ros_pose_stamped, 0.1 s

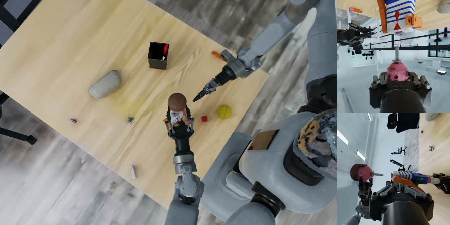R 356 -63 206, 30 95 -1, 6 -3 -100, 8. L 386 26 331, 66 -75 -4, 75 66 1, 59. Camera 251 250 1356, 14 -18 -97, -82 -57 -1
right_pose: {position: {x: 0.3561, y: -0.0630, z: 0.2056}, orientation: {x: -0.705, y: 0.085, z: -0.127, w: 0.693}}
right_gripper: {position: 0.0078}
left_pose: {position: {x: 0.3858, y: 0.0257, z: 0.3311}, orientation: {x: 0.298, y: 0.657, z: -0.282, w: 0.632}}
left_gripper: {position: 0.0588}

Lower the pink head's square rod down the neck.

right_pose: {position: {x: 0.3558, y: -0.0628, z: 0.2057}, orientation: {x: -0.705, y: 0.085, z: -0.127, w: 0.692}}
right_gripper: {position: 0.0074}
left_pose: {position: {x: 0.3853, y: 0.0309, z: 0.3293}, orientation: {x: 0.293, y: 0.653, z: -0.283, w: 0.638}}
left_gripper: {position: 0.0173}
